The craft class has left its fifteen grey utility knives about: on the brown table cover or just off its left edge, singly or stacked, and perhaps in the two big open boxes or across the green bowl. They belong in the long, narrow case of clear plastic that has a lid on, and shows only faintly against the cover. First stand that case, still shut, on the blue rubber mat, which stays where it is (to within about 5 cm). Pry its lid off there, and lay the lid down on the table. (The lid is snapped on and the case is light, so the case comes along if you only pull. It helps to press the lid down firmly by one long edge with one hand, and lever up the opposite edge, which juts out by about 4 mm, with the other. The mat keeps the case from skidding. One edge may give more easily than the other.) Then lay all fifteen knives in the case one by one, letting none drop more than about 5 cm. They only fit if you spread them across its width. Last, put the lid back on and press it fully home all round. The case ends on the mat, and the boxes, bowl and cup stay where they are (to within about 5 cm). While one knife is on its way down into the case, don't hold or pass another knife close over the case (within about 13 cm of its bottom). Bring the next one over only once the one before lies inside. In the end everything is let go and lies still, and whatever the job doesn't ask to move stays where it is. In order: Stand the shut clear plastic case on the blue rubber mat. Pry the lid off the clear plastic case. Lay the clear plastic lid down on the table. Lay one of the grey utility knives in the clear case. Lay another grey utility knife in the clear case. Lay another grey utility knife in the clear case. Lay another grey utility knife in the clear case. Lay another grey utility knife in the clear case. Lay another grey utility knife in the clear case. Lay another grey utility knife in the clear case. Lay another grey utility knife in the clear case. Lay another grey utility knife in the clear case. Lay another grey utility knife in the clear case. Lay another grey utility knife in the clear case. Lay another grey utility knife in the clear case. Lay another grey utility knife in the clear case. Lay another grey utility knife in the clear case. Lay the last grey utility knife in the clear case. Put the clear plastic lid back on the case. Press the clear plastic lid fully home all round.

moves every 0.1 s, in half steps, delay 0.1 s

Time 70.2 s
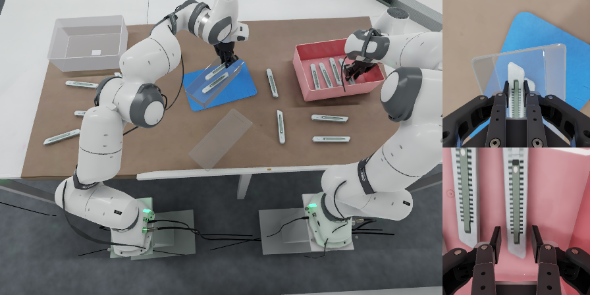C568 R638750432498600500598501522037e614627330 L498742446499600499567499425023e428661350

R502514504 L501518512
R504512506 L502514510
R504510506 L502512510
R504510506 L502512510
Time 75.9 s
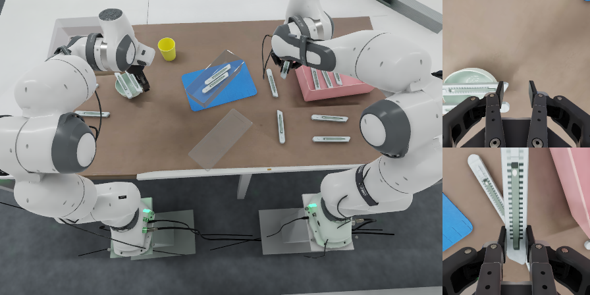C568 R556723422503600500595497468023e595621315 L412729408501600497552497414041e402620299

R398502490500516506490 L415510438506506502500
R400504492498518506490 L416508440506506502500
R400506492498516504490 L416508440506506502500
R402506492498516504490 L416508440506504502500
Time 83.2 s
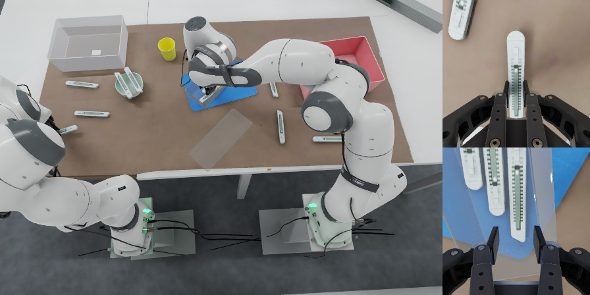C568 R476737411501600499565498424041e568642340 L325743364500600500535500406022e391619285

R568440509500482502500 L597468526500492500490
R578466507500480502500 L601486524498492500490
R586484506500480502500 L601494524496492498490
R588492502500480500500 L599494524496492498490
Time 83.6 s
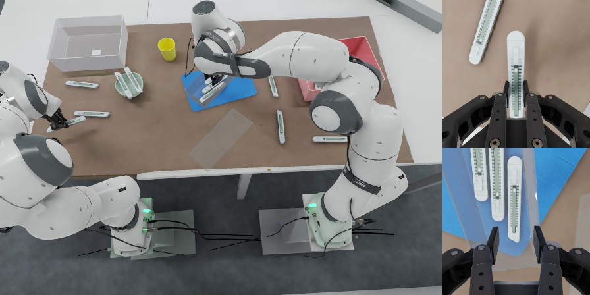C568 R483728415501600499569499427041e572638338 L337736370499600501537501407022e396619279

R586492500502480502500 L599492524498492498490
R584490502502482502500 L601490526500492498490
R582490501502482504500 L603490526500490496490
R584488502504482504500 L605488524500490496490
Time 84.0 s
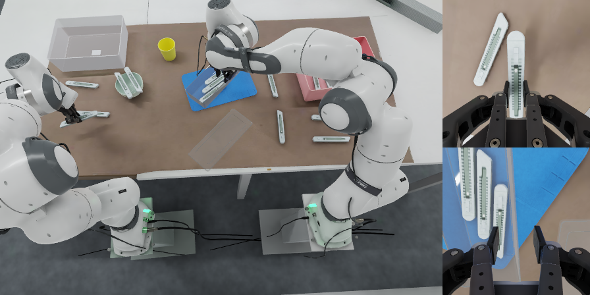C568 R495727418502600498574497433041e577635337 L350735375498600500539500408022e398619277

R584490504504482504500 L607488525500490494490
R584490504504482502500 L607490526500490494490
R584490506504482502500 L609490527500490492490
R584490506504482504500 L607490526500490492490
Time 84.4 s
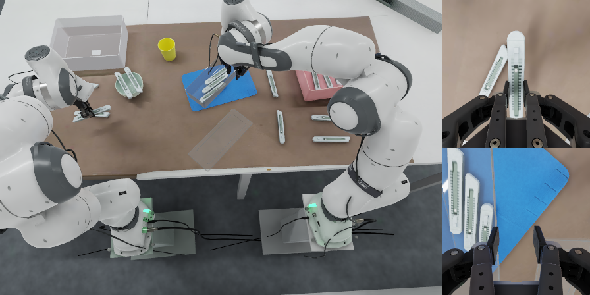C568 R507727421502600497579497439041e582632334 L363733380497600500542501409022e399619276

R584490508506482504500 L607490528500490492490
R586490508506482504500 L605488530498488492490
R586490508506482502500 L605488530498488494490
R584490506504482502500 L605490532498490494490
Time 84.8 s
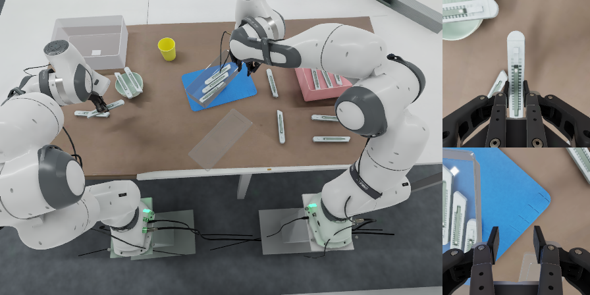C568 R518726424501600497584497445041e586629332 L377731385497600501544502410022e401619276

R584490506504484502500 L607494534498490492490
R584490508504484504500 L607498534496490492490
R584490508506484504500 L605500536494490492490
R584490508506482504500 L604504538494490492490
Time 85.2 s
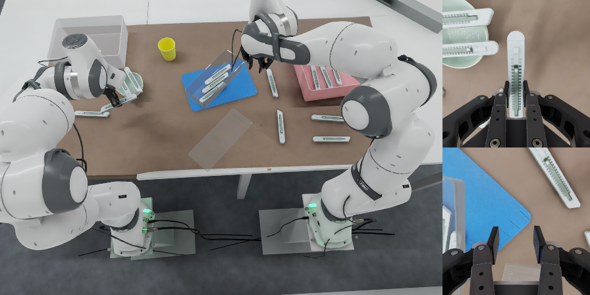C568 R530725427502600497587497451041e589628330 L390729390497600502547504412022e402619277

R582490507506482502500 L606506542494490492490
R582490507506482502500 L606508542494490492490
R580490507506482502500 L608508543492488492490
R582490507506484504500 L608508541492488492490
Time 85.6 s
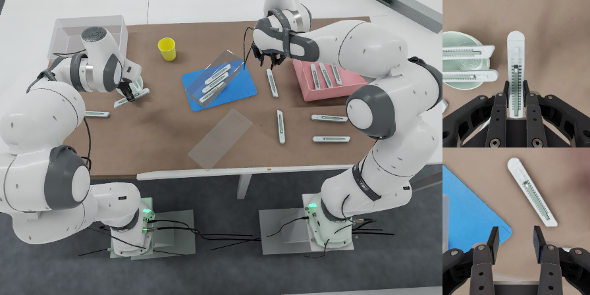C568 R542725431502600497591497458041e592626329 L403727395496600503549505413022e403619281

R582490507506484504500 L608508541492490492490
R582488507506484504500 L608510541492490492490
R580488507506482502500 L608510541492490492490
R580490507504482502500 L608510541492490492490
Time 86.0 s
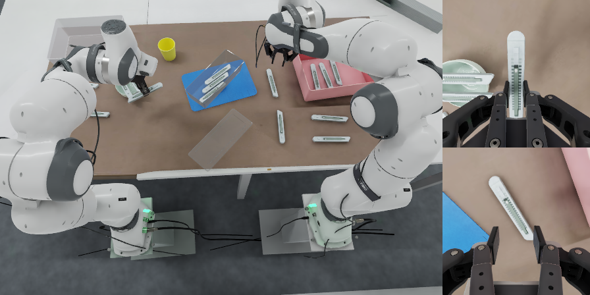C568 R554724434501600497594498465041e594626328 L417726400497600504552505415022e403619287

R578490507504482502500 L606510540492490492490
R580492507504482502500 L606510538490490492490
R580490507504482504500 L604510538490490494490
R578490507504484504500 L602510540490492496490
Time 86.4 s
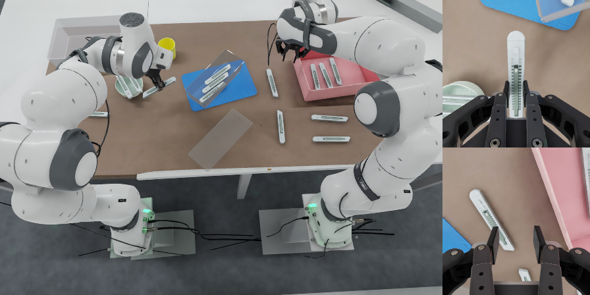C568 R565724437502600497596498472041e597625328 L431725406498600504555504417022e404619294

R578490507504484504500 L602510542492492496490
R578490509506484502500 L600510542492492498490
R576490511506482502500 L598510542492492498490
R576492513506482502500 L598512544492492500490
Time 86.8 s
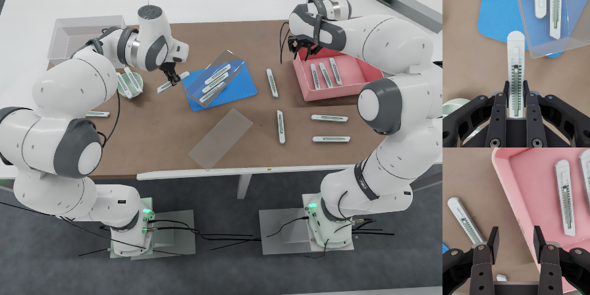C568 R577724440501600497598498479041e599625328 L445724411500600503558503419022e406621302

R575494515506482502500 L598512544492492500490
R575496517506482502500 L598512544492492500490
R573500519504482502500 L600512544492492498490
R573506523504482502500 L600512544494492498490
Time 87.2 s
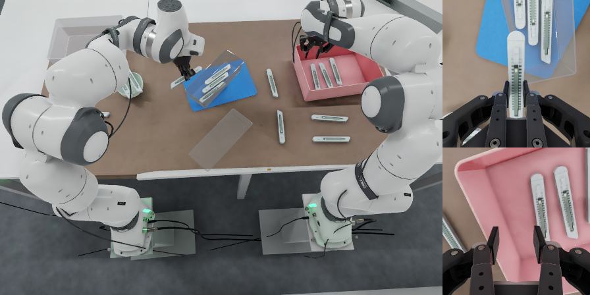C568 R589724441501600497599498487041e602626329 L458723416499600503561503420022e408624311

R573510527504482502500 L600512544494492498490
R573516531504482504500 L600514544492492498490
R573520535504482502500 L600514544492492498490
R573522535506482502500 L594522544492492498490
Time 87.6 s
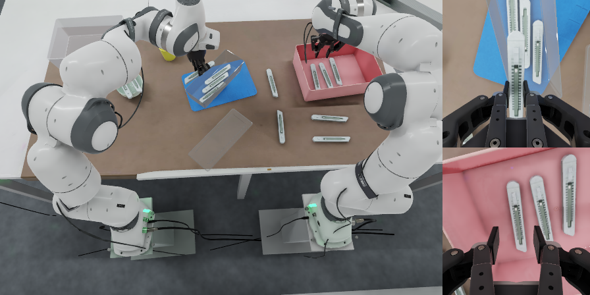C568 R600726443501600497600499494041e604626330 L472722421500600503563503422022e411628319

R573524537506482502500 L590530544492492498490
R573524535504482502500 L571546535492494498490
R573522535504482502500 L551558526492494500490
R571528535504480500500 L531564517494496500490
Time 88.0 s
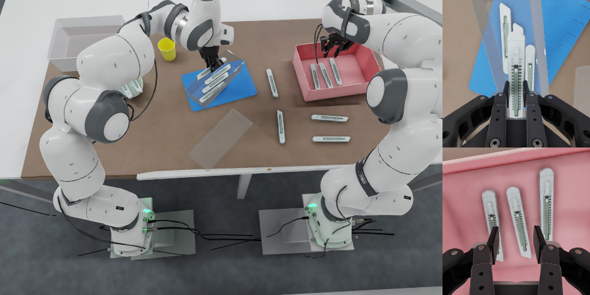C568 R611729446500600497600500501041e607628333 L483724426500600503564502424022e415633328

R569532535504480500500 L517562513494496500490
R557544530504484500500 L512556510
R547552528504488500500 L510550510
R531562523506492498500 L510548510
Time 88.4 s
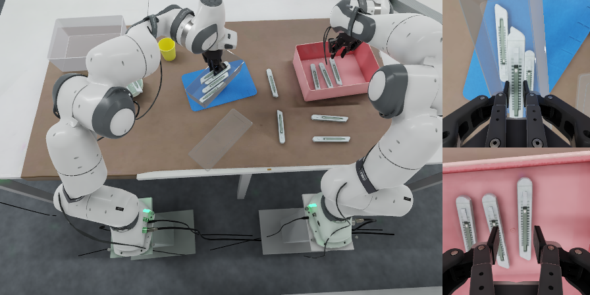C568 R620735449499600497600501508041e610631337 L485731427498600501565501424022e417637332

R519562519506494498500 L510548510
R511548514504494498500 L508544508
R510540508504494496500 L508546506
R510532504504494496500 L508548504
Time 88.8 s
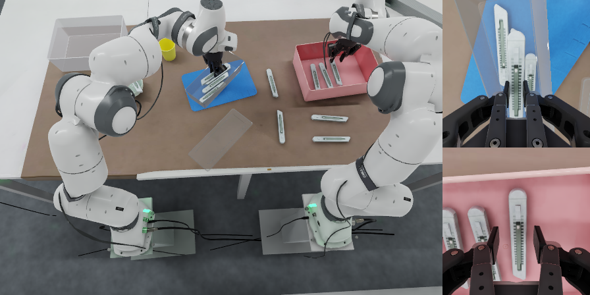C568 R622744451498600497600502508041e612634341 L486734428499600500565501424022e417638333

R510520504504494496500 L508544502
R512518503504494496500 L506544502
R512518503504494496500 L506544502
R512518503506494494500 L506542502
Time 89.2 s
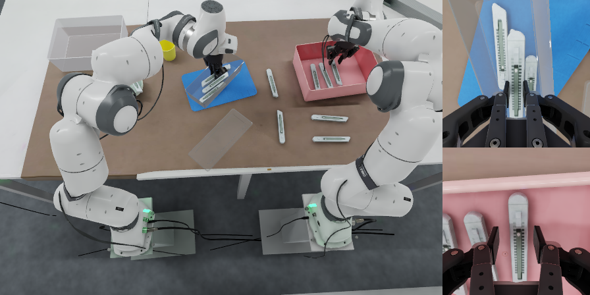C568 R622747451498600497600502508041e612635343 L486738428499600500565501424022e418639334

R512520501506494494500 L506544502
R512522499504494494500 L506544502
R512522499504494494500 L506544504
R512518499504494494500 L506540504
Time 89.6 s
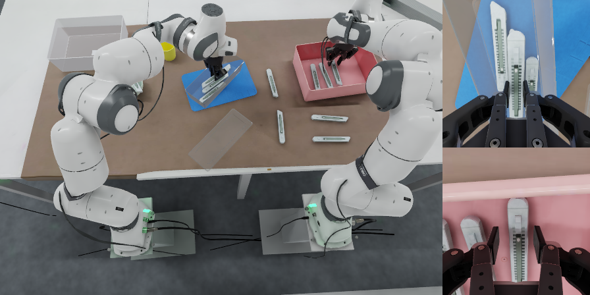C568 R622750451498600497600502508041e613636344 L486741428499600500565501424022e418639335

R512512501504494494500 L506534502
R512506499504494494500 L506528502
R512502501504494494500 L506524502
R512502501504494494500 L504522502
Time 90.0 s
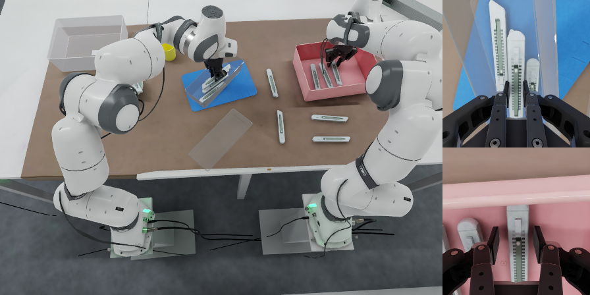C568 R622751451498600497600503508041e613637344 L486742428499600500565501424022e418640336

R512502501504494494500 L504522502
R508502498504496496500 L504520502
R504500496 L504516502
R500498494 L502508502
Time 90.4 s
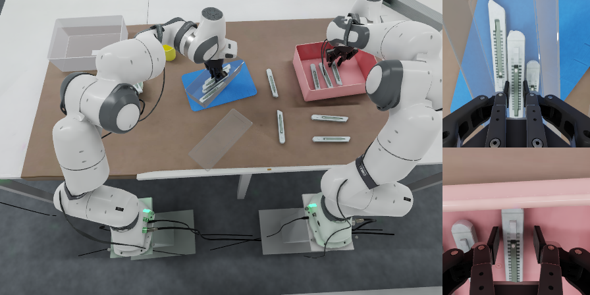C568 R623752452499600499599501510041e613637344 L486745428499600500566500425022e418641336

R498494494
R498492494 L500496500
R498492494 L500494500
R500494496 L500494500
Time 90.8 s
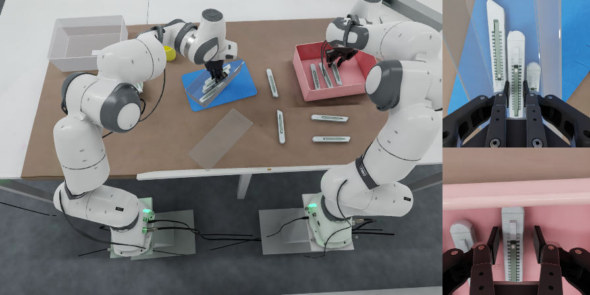C568 R623752452500600499599500511041e613636344 L487746428500600500566500425022e418641337

R500496498 L500494500
L500494500
L500494500
L498496500
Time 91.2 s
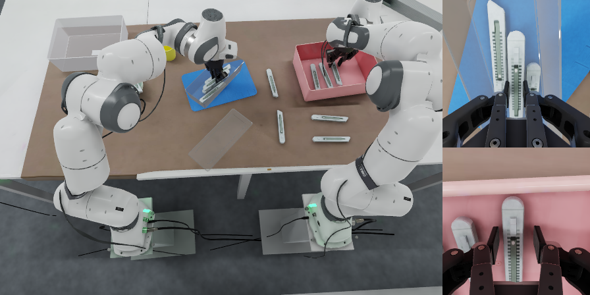C568 R623751451500600500599500511041e612636343 L487746428500600500566500425022e418641337

L498496498
L498498498
L498498496
R500502502500500500460 L498498496500500500519
R500502502500500500460 L498498496500500500519
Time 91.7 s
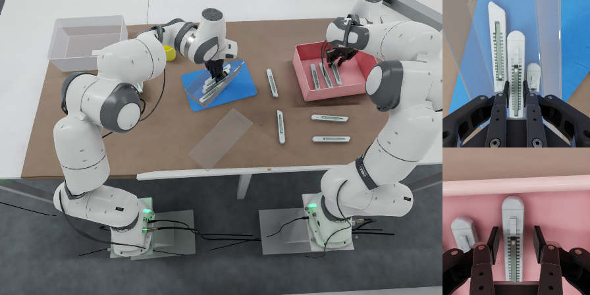C568 R623751451500600500599500511041e612636343 L487745428500600500566500425022e418641337

R500502500500500500460 L498498496500500500519
R500502502500500500474 L498500496498500500511
R500502502500500500478 L498502496
R500502502500500500478 L498502496
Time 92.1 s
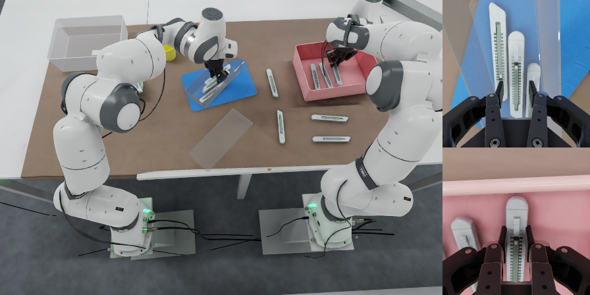C568 R623751451500600500599500511022e612636343 L487745429500600501566500425041e418641337

R500502502500500500478 L498502496
L498502496
L500502496
hold
hold
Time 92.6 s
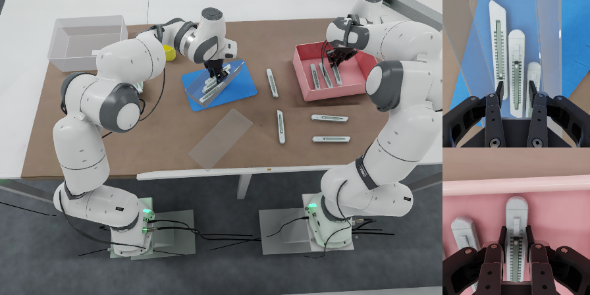C568 R623751451500600500599500511022e612636343 L486745428500600500566500425041e418641337

R500454502 L500454498
R500406502 L500408498
R500378500 L488396499500496498500
R496364496 L478402501500494498500
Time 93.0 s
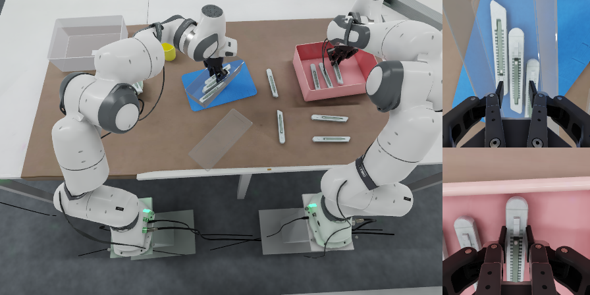C568 R623747452501600500599499511022e612635342 L486740428499600500566500425041e418640336

R494368492 L470426499500490496500
R490404492 L476456497498492496500
R464428492496504504490 L462480496498480496500
R438442493496508506490 L444492494498468496500
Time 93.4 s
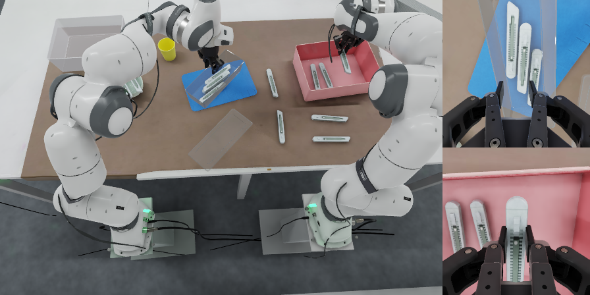C568 R624730452503600501599497510022e610631337 L481728429499600501569502428041e415636331

R440460495496510506490 L452498492498470496500
R424468495498516506490 L438498493500466496500
R414476492498522506490 L432498493500462496500
R402480490498526506490 L420498495502456496500
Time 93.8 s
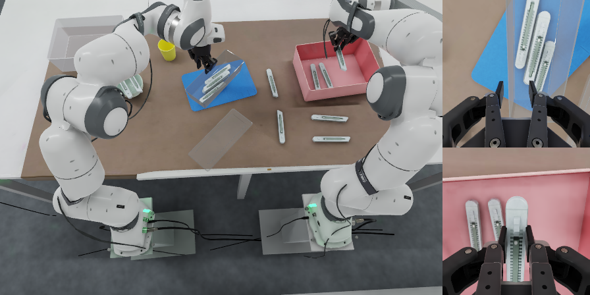C568 R616725452503600501600497508022e608630336 L473728428498600499579501439041e413633329

R395482486496528506490 L414498496504454496500
R393484483496528506490 L410498498504454496500
R395484482496528506490 L412500496504454494500
R399484482498528506490 L412500496504454494500
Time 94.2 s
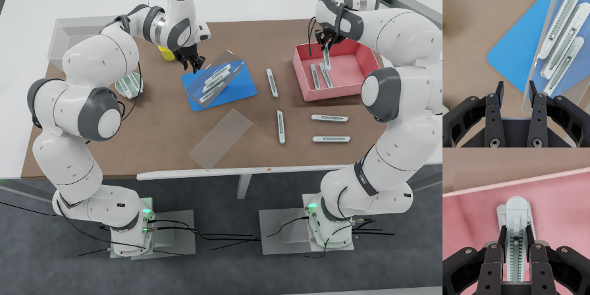C568 R602725452503600501600497497022e604629336 L459728428498600498591501458041e409630325

R399484482498528506490 L414500496504452494500
R399484482498528506490 L414500496504452496500
R399486482498528506490 L414498496506452496500
R399486482496528506490 L416498498506454496500
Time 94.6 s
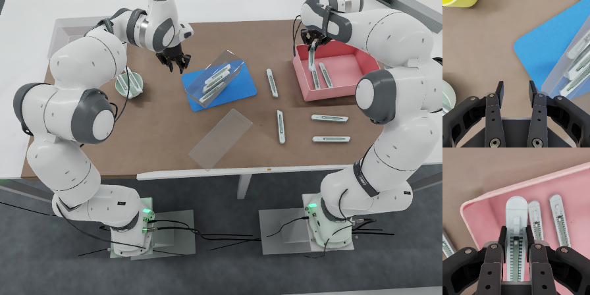C568 R588725451502600501599498486022e601629335 L444729428498600498598502480041e406628321

R399486482496528504490 L416498498506454494500
R399486484496528504490 L416498498506454494500
R398486488496526504490 L416500498506454494500
R400486490496526504490 L416500500506454494500
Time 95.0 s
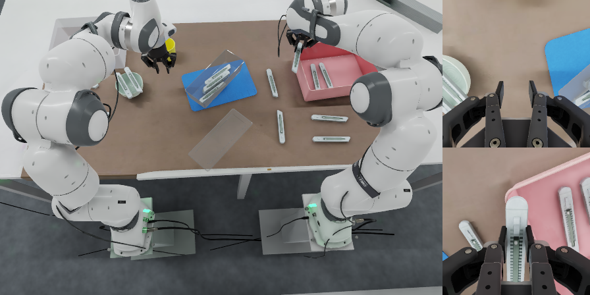C568 R573725449502600501597498475022e597629335 L430729427498600498600502503041e403626318

R400486494496528504490 L418500501506452496500
R400490498496528504490 L418498501506452496500
R398494500496528504490 L418498503506452496500
R398498502496526504490 L418498503506454494500
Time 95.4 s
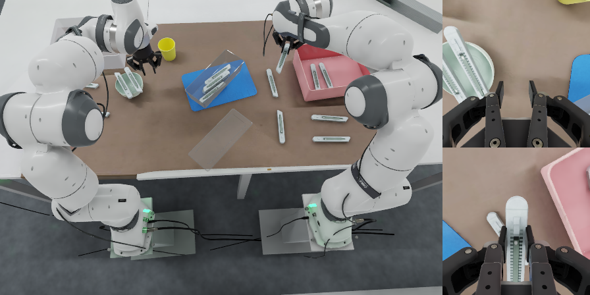C568 R559723448502600502593499464022e593630335 L415730427498600498597503526041e401625316

R398498504494526504490 L418498503506454494500
R400498504494526504490 L418498503506454494500
R400498504494528502490 L418498505506454496500
R400498504496528502490 L418498505506454496500
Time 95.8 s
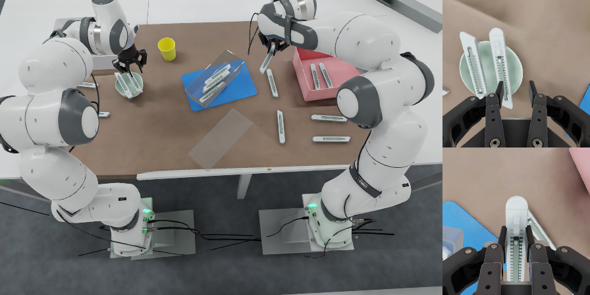C568 R545724447501600501589500454022e589632338 L401730426498600497588503547041e398625315

R400498504496528502490 L420498507506454496500
R400498504496526502490 L420500507506452496500
R402498506496526500490 L418500507506452496500
R402498506496526500490 L418502509506454496500
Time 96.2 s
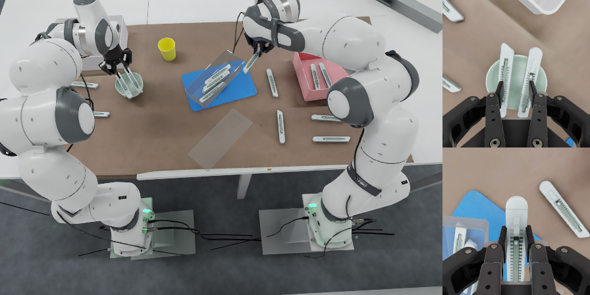C568 R530724446500600501583501444022e584635340 L387731426498600497575503566041e396624315

R402498508496526500490 L417502511506454496500
R404500508496526498490 L417504515506452496500
R405500510496526498490 L415506516506452496500
R405504510496528498490 L415508520506452496500
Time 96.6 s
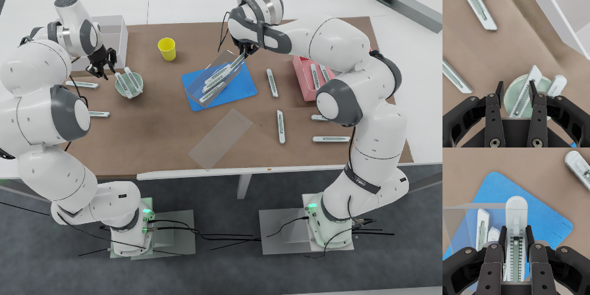C568 R515724445499600500577501436022e579640343 L373731424499600497558503582041e393625314

R405510510498532498490 L413510524506454498500
R421518513498526498490 L413512528506454498500
R437526513498518498490 L411516532506454498500
R461536514498512498490 L415522532506452498500
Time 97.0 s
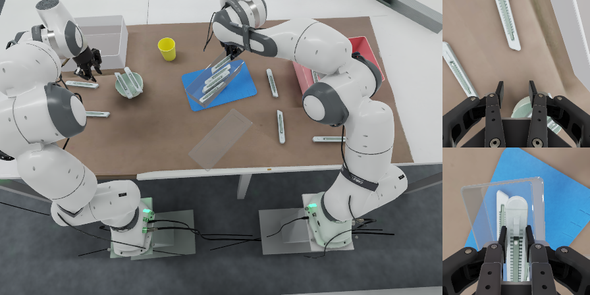C568 R502726444499600500569501428022e572646347 L359731423499600497537503593041e391625315

R481542515498508498490 L419528533506450498500
R493540516498508498490 L437542533506464498500
R495534516500506498490 L451554532504478498500
R493528518502506498490 L473566533504490498500
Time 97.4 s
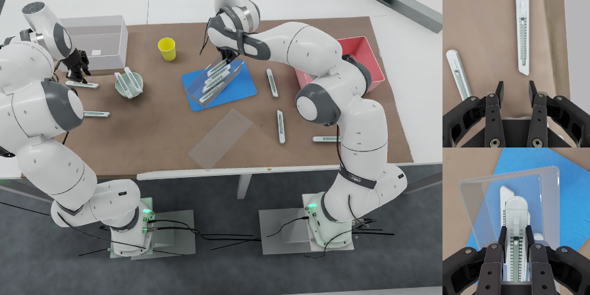C568 R499733444500600498568499426022e569650349 L347735423499600498517502599041e388627319

R491524518502506500490 L487568531504494498500
R491518516502506500490 L493554532506496498500
R491520516502506500490 L497546528506496498500
R493522516502506500490 L497538524506496498500
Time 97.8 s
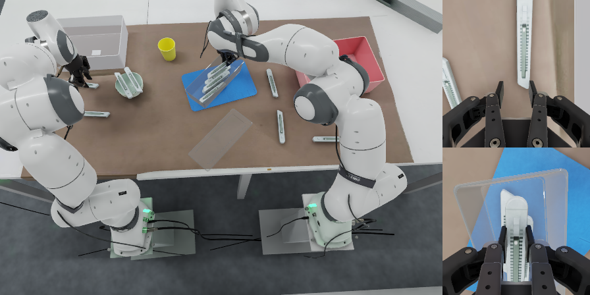C568 R498737445500600498568499426022e569652350 L345744424500600497515503599041e386630323

R493516516502506500490 L497526522506498500500
R493518516502506498490 L497524520506498500500
R493518514502506498490 L497524518506498500500
R491518514502506498490 L499524518
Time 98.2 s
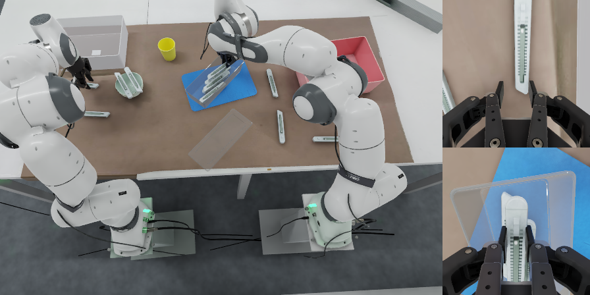C568 R498740445500600498568499426022e568653351 L345747425500600497514503599041e385631325

R491518516502506500490 L499526518
R491518516502506500490 L499526518
R493518518502506500490 L499526518
R493514516502506500490 L499524518
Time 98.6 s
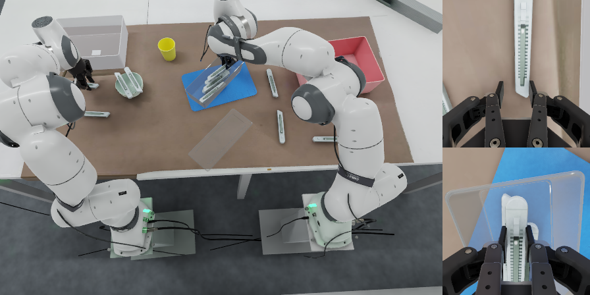C568 R498743446500600498567498426022e568654352 L345750425500600497514503599041e385631326

R493508516502506500490 L499518518
R493502514502506500490 L499512518
R493498514502506500490 L499510518
R493498514502506500490 L499510518
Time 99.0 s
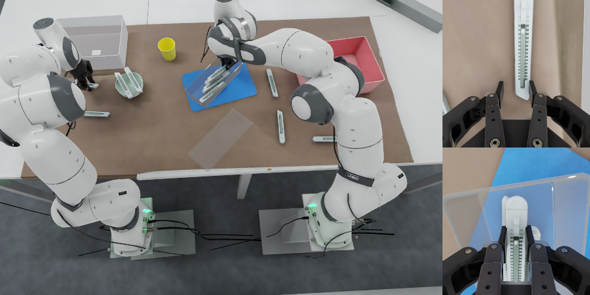C568 R498745446500600498567498426022e568655352 L345751425500600498514502599041e385632327

R493498514502506500490 L499510516
R496498512 L500508510
R496500508 L500502506
L500498504
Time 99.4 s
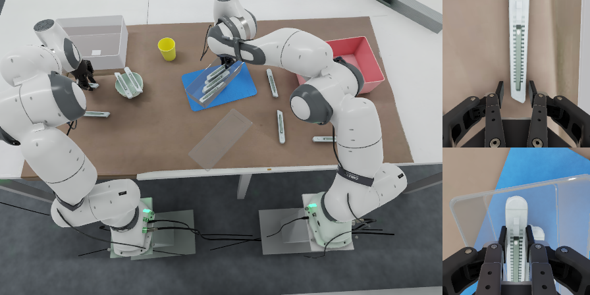C568 R497745447500600499566500425022e567656353 L345753426500600500513500599041e385633328

L500494504
R502500496 L500494502
R504498494 L498496502
R504498494
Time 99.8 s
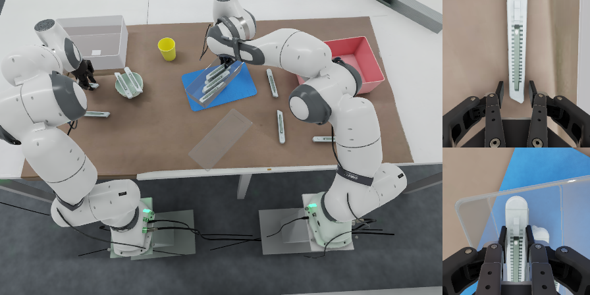C568 R497745448500600500565500424022e567657353 L345753427500600500513500599041e385633328

R504496494
R502496496
R502496496
R502498496
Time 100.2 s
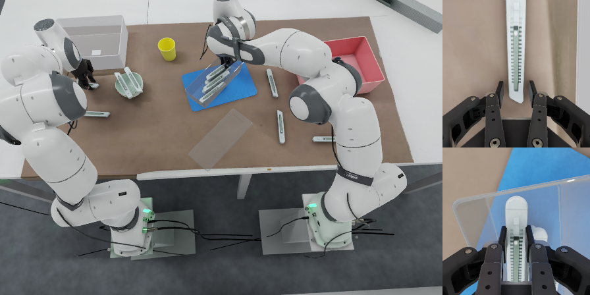C568 R497745448500600499565499424022e567657353 L345752427500600500513500599041e385633328

R502498498
R502498498500500500519 L502500498498500498460
R502498498500500500519 L502500498498500498460
R500498498500500500519 L500500498498500498461
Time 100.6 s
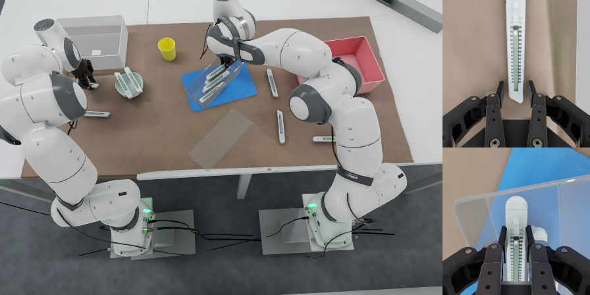C568 R497745448500600499565499424025e567657353 L345752427500600500513500599031e385633328

R500498498500500500513 L500500498498500500477
L500500498500500500478
L498500500500500500478
hold
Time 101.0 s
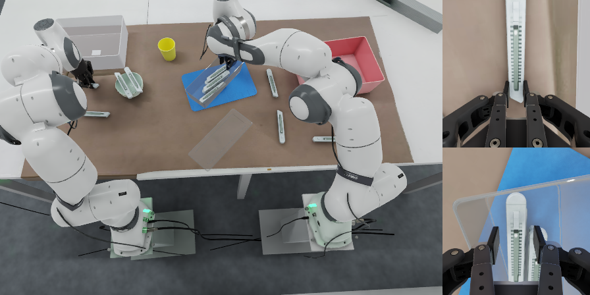C568 R497745448500600499565499424041e567657353 L345752427500600500513500599022e385633328

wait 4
R502458496 L500452500
R502416498 L500406500
R510406492 L500378500
R516412489 L500368494
R525434485500502502500 L501374488
